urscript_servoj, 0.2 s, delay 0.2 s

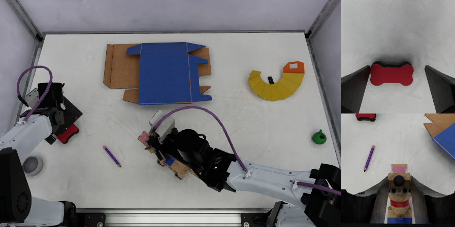R joints 59 86 41 26 5 2, 234 62 144, 55 77 -32, 81 -59 -1, 32. L joints 6 90 47 -21 -21 -40, 317 379 39, 37 40 -84, 77 -64 3, 87. Camera -25 -3 869, 42 1 -91, 0 -100 -1
servoj([1.0293, 1.5057, 0.7157, 0.4592, 0.0876, 0.0346]) # right
rq_move(162) # right
servoj([0.0985, 1.5686, 0.8227, -0.3608, -0.3738, -0.6987]) # left
rq_move(1) # left

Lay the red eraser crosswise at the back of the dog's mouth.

rq_move(180) # right
servoj([0.2334, 1.7917, 1.1419, -0.7937, -0.0820, -0.6000]) # left
rq_move(0) # left
